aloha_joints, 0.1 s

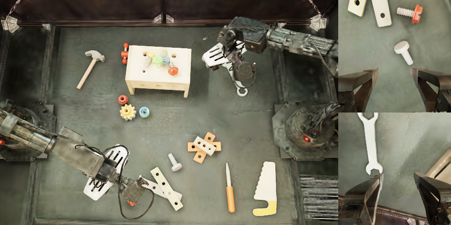R joints -38 3 24 1 62 -155, 212 -189 88, 0 1 -100, -45 89 1, 54. L joints -25 4 22 0 62 8, -145 151 93, 0 -1 -100, -84 55 -1, 51. Camera -221 -16 932, 30 0 -95, 0 -100 0
[-0.440, 0.077, 0.379, -0.003, 1.087, 0.143, 0.94, -0.661, 0.055, 0.415, 0.021, 1.075, -2.702, 0.98]

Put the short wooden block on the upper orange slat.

[-0.442, 0.095, 0.375, -0.002, 1.090, 0.141, 0.94, -0.661, 0.055, 0.415, 0.021, 1.075, -2.702, 1.00]
